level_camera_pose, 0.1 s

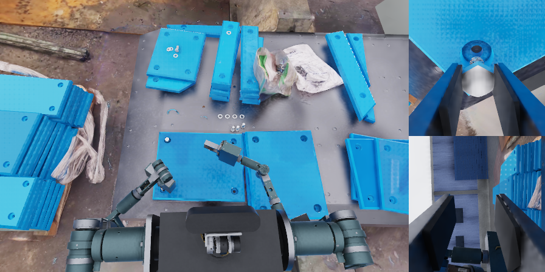R 20 1112 382, -91 0 42, -1 100 -4, 30. L -210 1287 220, -8 99 -15, 81 -2 -59, 22. Camera 1396, 0 93 36, 100 -1 0
R505778346409500542499600496030 L448822305492599485581498441022

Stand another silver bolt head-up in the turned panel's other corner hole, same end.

L447822305492599486580498441015
